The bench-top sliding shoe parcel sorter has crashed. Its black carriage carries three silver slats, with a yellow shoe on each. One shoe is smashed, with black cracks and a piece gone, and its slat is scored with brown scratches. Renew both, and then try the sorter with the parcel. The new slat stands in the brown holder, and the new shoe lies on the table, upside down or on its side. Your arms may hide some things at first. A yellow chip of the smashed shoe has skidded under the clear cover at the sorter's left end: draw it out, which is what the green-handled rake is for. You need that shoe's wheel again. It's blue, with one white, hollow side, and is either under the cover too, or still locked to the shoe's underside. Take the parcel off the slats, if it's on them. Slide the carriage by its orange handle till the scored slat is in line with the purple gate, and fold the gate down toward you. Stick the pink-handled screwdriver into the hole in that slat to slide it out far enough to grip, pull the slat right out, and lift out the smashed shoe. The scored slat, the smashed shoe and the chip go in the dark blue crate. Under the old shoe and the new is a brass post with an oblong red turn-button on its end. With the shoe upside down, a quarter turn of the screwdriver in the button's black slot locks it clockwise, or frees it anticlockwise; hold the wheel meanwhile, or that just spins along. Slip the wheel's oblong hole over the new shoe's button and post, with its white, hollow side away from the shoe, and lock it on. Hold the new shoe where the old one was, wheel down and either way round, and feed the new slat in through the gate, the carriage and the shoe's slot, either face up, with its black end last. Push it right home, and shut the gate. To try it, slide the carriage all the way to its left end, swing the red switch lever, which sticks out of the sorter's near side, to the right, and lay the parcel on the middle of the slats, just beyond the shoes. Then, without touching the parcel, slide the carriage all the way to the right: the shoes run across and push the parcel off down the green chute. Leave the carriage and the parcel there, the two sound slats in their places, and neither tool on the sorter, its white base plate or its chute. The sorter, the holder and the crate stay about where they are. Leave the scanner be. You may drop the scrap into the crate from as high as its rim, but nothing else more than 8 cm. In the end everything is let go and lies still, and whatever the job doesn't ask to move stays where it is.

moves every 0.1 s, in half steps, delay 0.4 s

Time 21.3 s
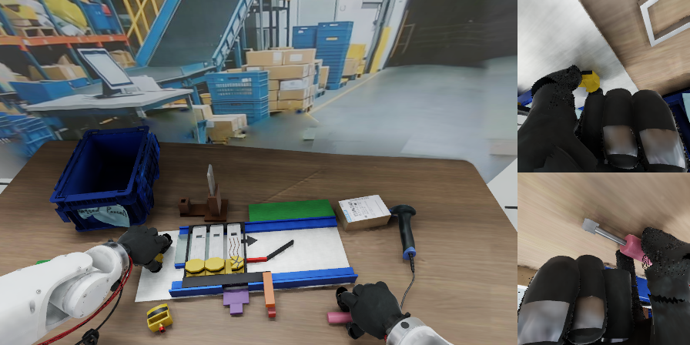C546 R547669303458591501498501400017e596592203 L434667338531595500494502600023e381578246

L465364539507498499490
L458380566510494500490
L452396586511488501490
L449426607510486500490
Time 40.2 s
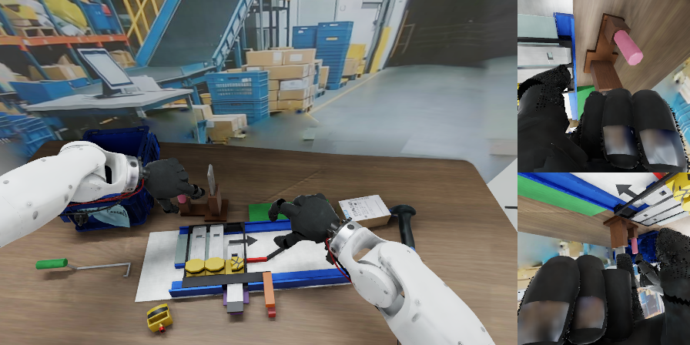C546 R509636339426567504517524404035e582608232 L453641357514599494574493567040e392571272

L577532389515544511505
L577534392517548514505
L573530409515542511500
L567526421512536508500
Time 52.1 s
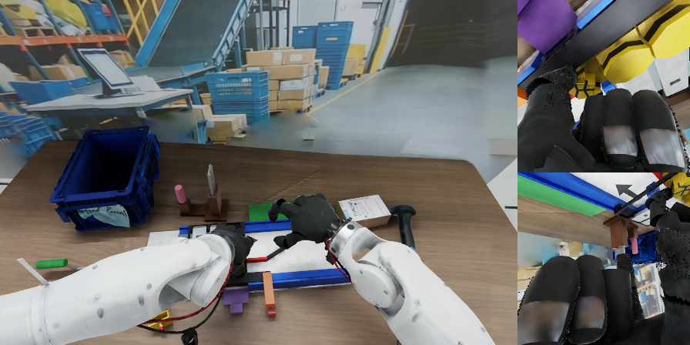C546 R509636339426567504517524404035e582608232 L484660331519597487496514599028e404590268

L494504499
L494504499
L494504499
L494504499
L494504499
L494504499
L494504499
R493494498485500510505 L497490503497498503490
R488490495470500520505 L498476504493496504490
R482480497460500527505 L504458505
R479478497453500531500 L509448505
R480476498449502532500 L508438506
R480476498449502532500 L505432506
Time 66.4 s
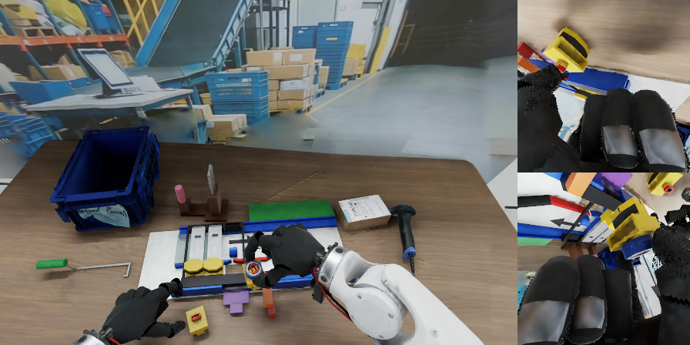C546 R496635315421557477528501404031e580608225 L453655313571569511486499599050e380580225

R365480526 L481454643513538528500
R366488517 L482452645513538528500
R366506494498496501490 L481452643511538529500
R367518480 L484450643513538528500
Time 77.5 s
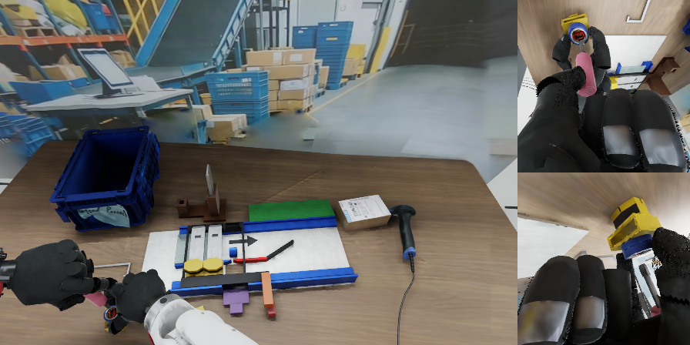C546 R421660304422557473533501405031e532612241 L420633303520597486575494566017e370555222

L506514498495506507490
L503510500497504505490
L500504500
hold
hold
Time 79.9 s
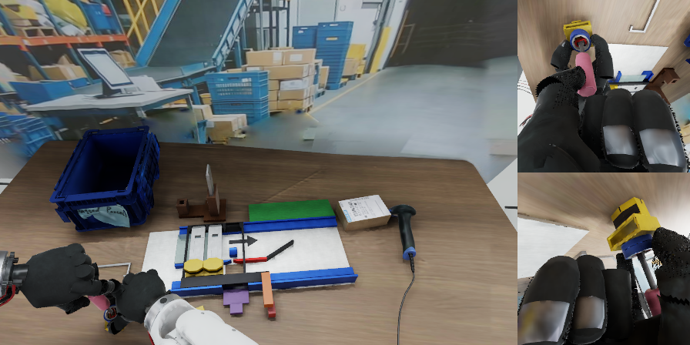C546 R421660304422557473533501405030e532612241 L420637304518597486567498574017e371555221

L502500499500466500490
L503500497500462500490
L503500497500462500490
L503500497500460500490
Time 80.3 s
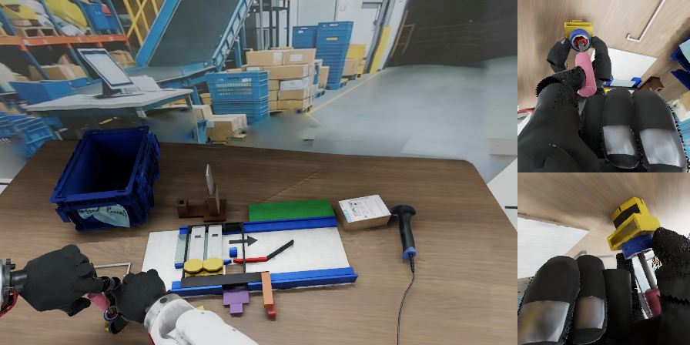C546 R421660304422557474533501405030e532612241 L420637304520597490554498584017e373561212

L503500497500456500490
L503500497502460499490
L505500496502464499490
L503500497500460500490
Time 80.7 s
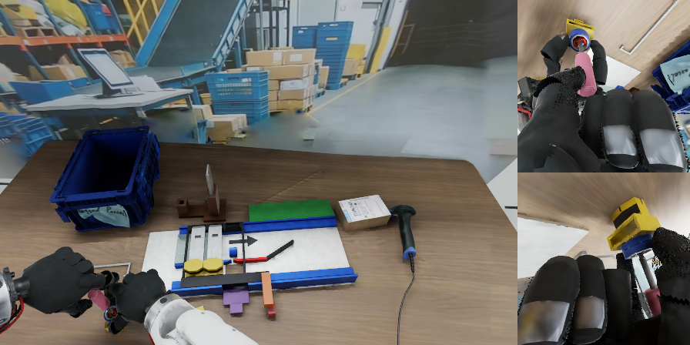C546 R421660304422557474533501405030e532612241 L420637304521598496528498596017e378565203

L503500497500456500490
L506500498500460500490
L506500498499462498490
L504500499499462498490
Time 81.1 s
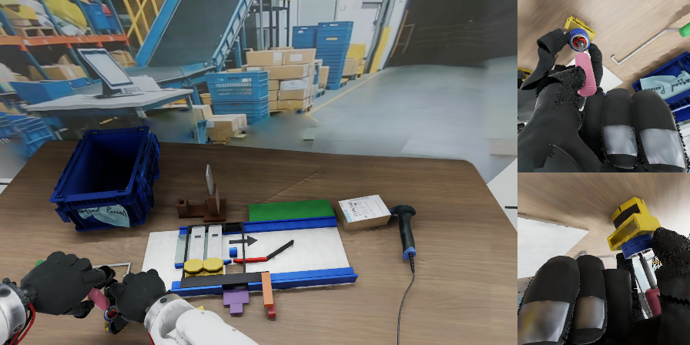C546 R421660304422557473533501405030e532612241 L420637304521598504493497600017e383571196

L506500501502462499490
L507500499502460499490
L507500499502458499490
L507500502499460498490
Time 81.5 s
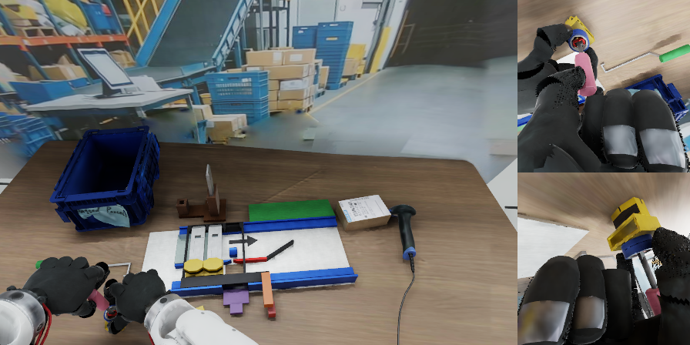C546 R421660304422557473533501405030e532612241 L419637304518598510465497593017e388577195

L508500504500464497490
L508498504502464499490
L507500502502460499490e564568517
L508500504500470497490e575564506
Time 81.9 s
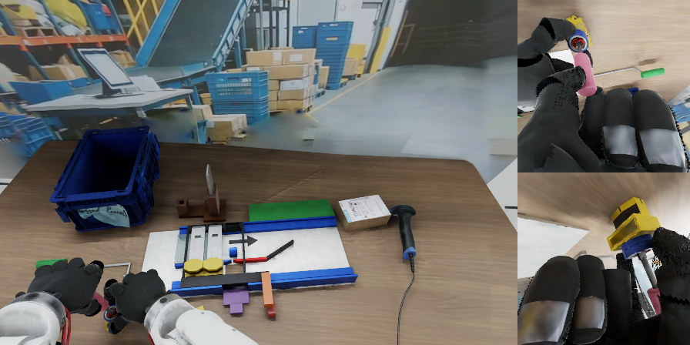C546 R421660304422557473533501405030e532612241 L419637304514598515441496580017e393585197

L509500505502478496490
L505500503500490497490
L505500503e519510498
Le515506496
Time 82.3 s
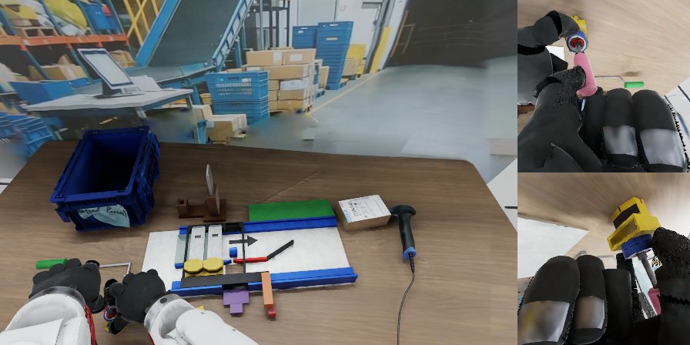C546 R421660304422557473533501405030e532612241 L419637304510598518422496563016e400594200

hold
hold
hold
L500494500500510500490
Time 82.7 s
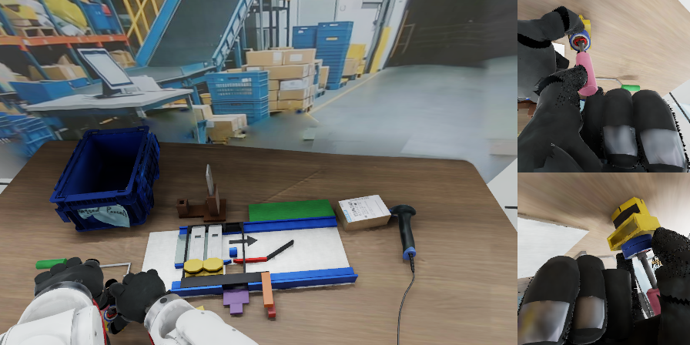C546 R421660304422557473533501405030e532612241 L420637304510598519420497559016e405598200

L502490499500520500490
L494472499501520502490e489482478
L488456502500516503490e490486485
L478452511501520502490
L468456518501528502490
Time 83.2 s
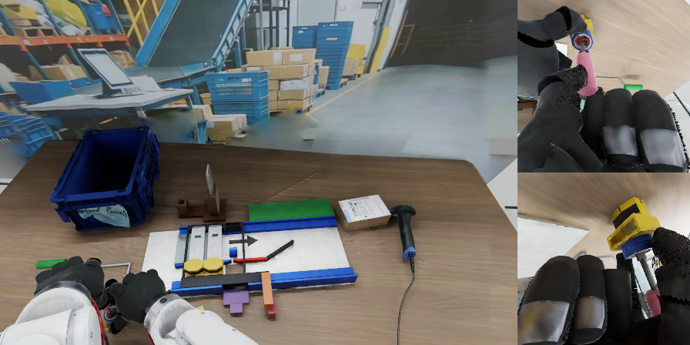C546 R421660304422557473533501405030e532612241 L421636304512598518424497565016e404597199

L463466515503522503490
L468476511503516503490
R500494500 L484490506500508503490
R500488500 L488496502
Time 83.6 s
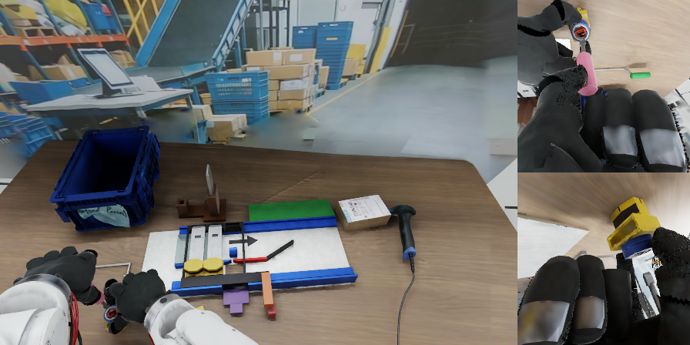C546 R421660304422557473533501405030e532612241 L418629306516598515436499577016e400593197

R499486498e512502508 L496500501
R499488498e512502508
R500486500
R500482500
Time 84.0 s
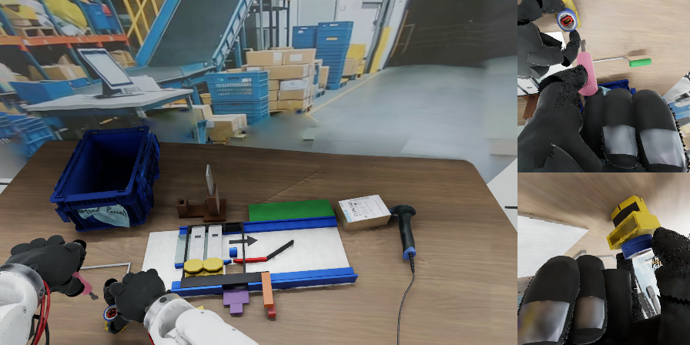C546 R421659304422556474532500405030e533612241 L415626308516598515442497581015e397590196

R500482500
R499480498
R500488497
R500496497
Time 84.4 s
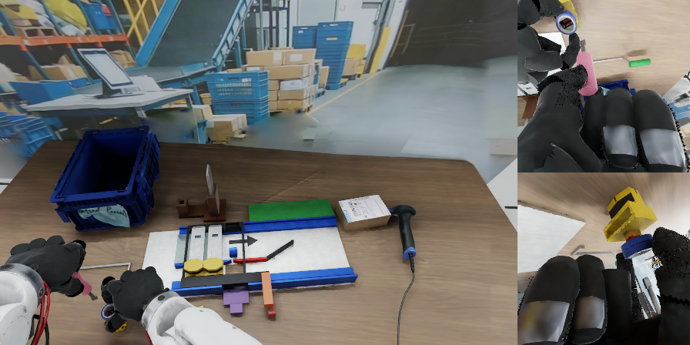C546 R421656304422557474532501405030e534612241 L415626308516598514442497581015e397590196

hold
hold
R533498496500502500490
R566494495501504502490
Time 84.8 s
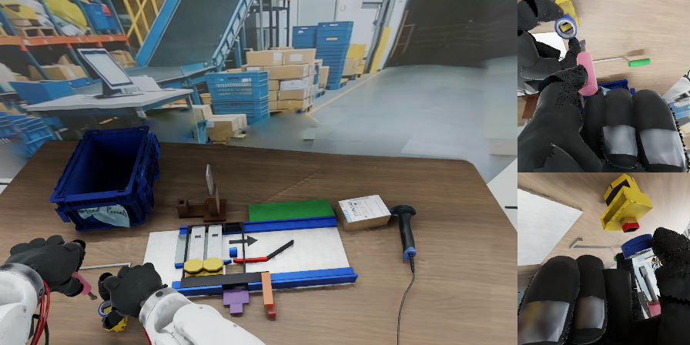C546 R421654304422556474532501405030e536613241 L414626308515598515442497581015e397590196

R600490495501508502490
R617484494501510502490
R624482493501510502490 L529502513503494500490
R623482492500508503490 L559504527503490500490
R609484493500508503490 L602510530502486496490
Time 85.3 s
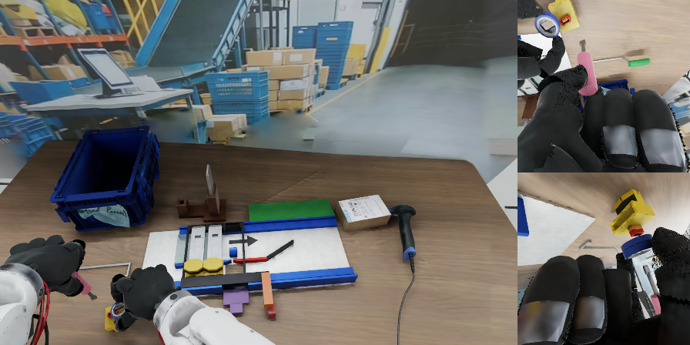C546 R433653303421557476530501405030e545614236 L414626308515598515442497581015e397591198

R593488496500508500490 L624510530502482496490
R560504497 L643510509502506493490
R536520499 L646508491501526494490e558540520
R516526500 L615510470499526498490e545522491
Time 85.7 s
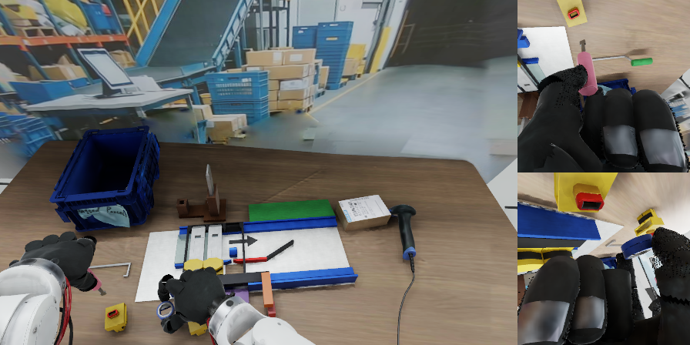C546 R457650301419556481524502403030e563614228 L422627311511598518434494575015e400596205

R508528501 L597510464498524494490
R503516500 L565508469499516496490
R498504501 L541506477499510498490
L520504486
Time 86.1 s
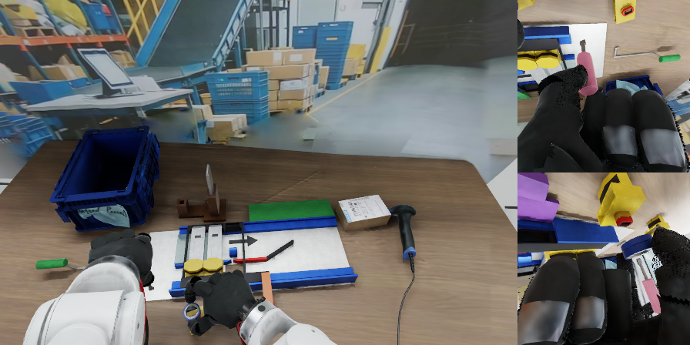C546 R466654301419556482522502403030e570612224 L450628310515597517443494582015e408605214

L508500494
L503500497
L503502497
L503502497
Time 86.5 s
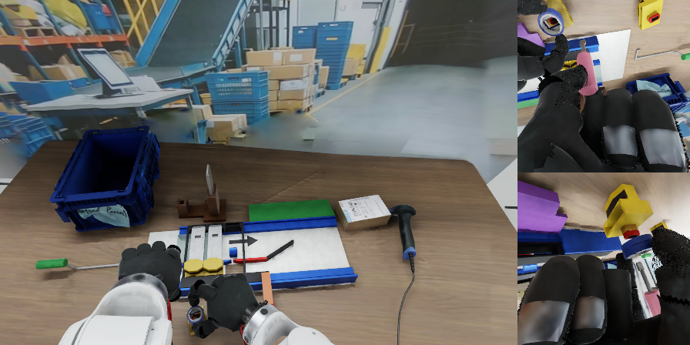C546 R466655301419556482522502403030e570612224 L457629307516597516448495585015e410606213

L503502497
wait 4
R501504502500498500490
R500506503502496499490
R498508504
R497508503502496499490
R499506498
hold
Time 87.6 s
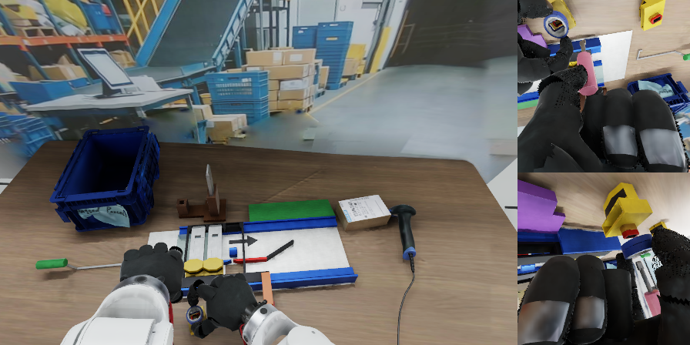C546 R466655301419556482524502403030e570612225 L457629306517597516448495585015e410606212

hold
hold
R500506497500498497490
R499510496499496496490
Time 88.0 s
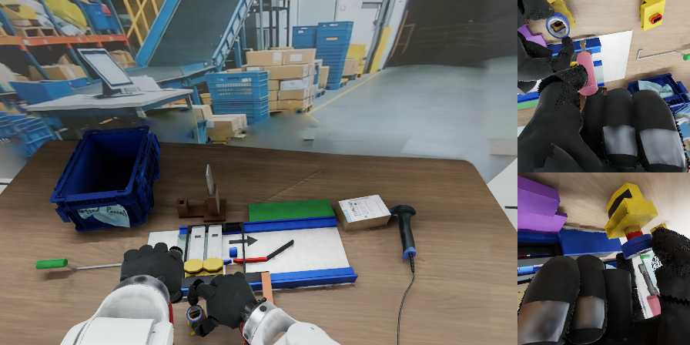C546 R466656301420557481525502403030e570612226 L457629306517597516448495585015e410606212

R499516498
R500516500
R500516500 L517500489
R500516500 L536502478499496498490
R500510500 L544506474
L541510477
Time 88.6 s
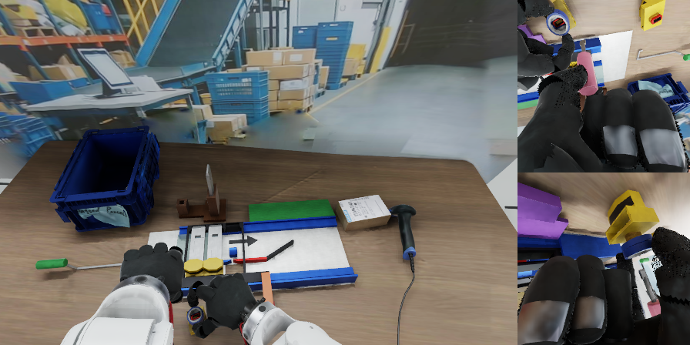C546 R466659301421558479527501404030e570613227 L457629306517597516448495585015e412606212

L523516487e528504477
L509522492e518500478
L500522497
L497520500
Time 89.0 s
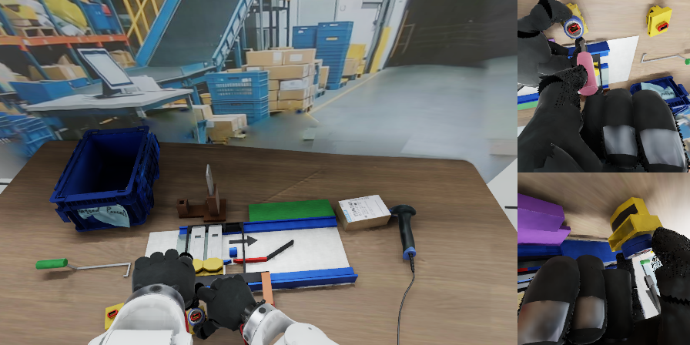C546 R466660301421558479527502404030e569613227 L464630302517597516446496584015e416608210

L497512500
L497504500
L497500500
hold
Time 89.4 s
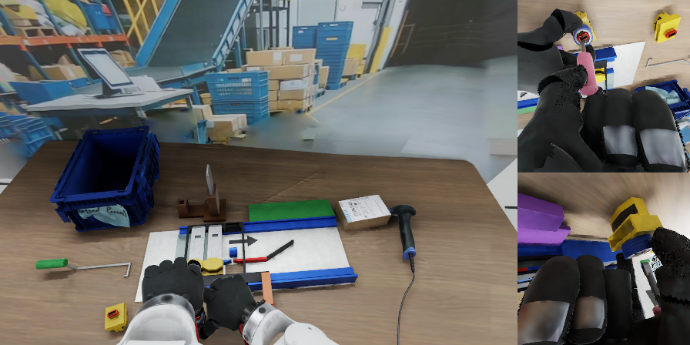C546 R466660301421558479527502404030e569613227 L466634302518597515447496585015e418608208

L496502501
L496504501
L496508501
L497510500
L497510500e511500488
L498510501e514500486
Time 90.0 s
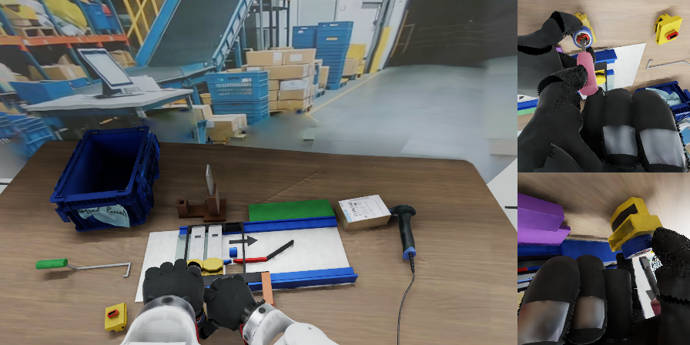C546 R466660301421558479527502404030e569613227 L465635301518597515447496584015e418607207

L499508498
hold
hold
hold
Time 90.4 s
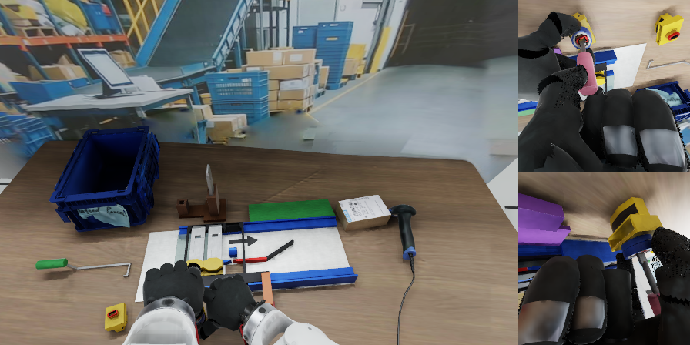C546 R466660301421558479527502404030e569613227 L465637302517597515447496585015e419607206

hold
L501498502500512500490
L503498500500524500490
L499496498498530501490
L497496500500530503490
L497496503501522502490
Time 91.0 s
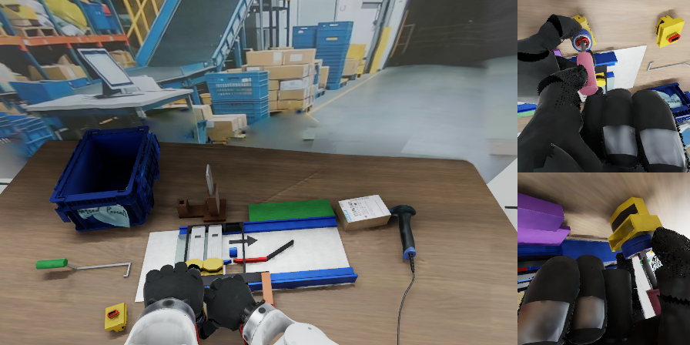C546 R466660301421558479527502404030e569613227 L465637302519597514452497587015e416606206

L497496503501514502490
L497496503501522502490
L497496503501534502490
L494496502501538502490
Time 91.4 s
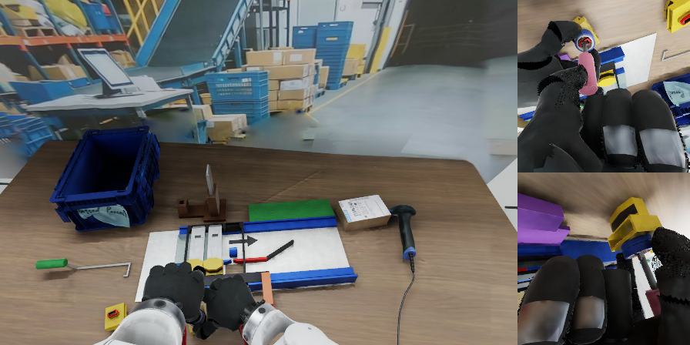C546 R466660301421558479527502404030e569613227 L466637301521597509469498595015e407602208

L493496504501538502490
L493496504503540503490
L493496504503544503490
L491496505503542503490
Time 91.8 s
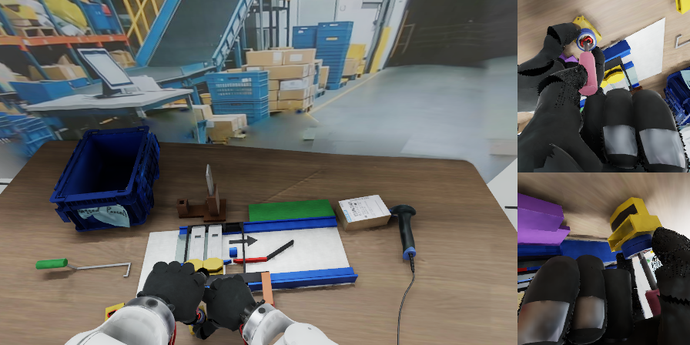C546 R466660301421558479527502404030e569613227 L467637301523597503492498600015e397596210

L491498508501538504490
L491498508501540504490
L492496509503542503490
L492498509501540502490
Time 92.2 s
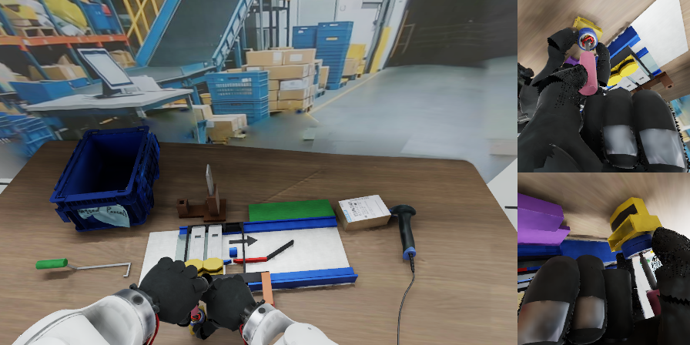C546 R466660301421558479527502404030e569613227 L467637300523597497520498598015e389590214

L492498509501538502490
L492498512503538503490
L493498511503540503490
L493498511501540502490
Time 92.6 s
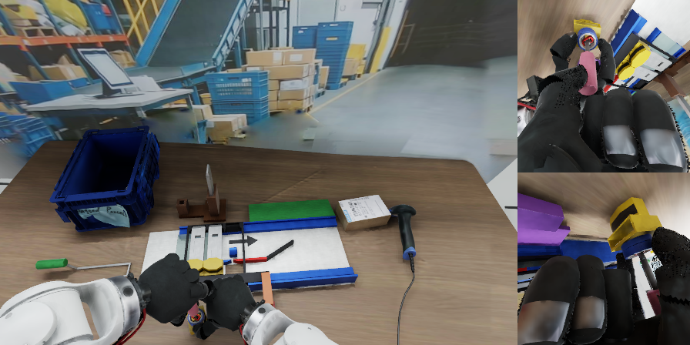C546 R466660301421558479527502404030e569613227 L467637300520597489552499585015e382584221

L493498511501542502490
L495498512501540502490
L497498513501536502490
L497498513501536502490
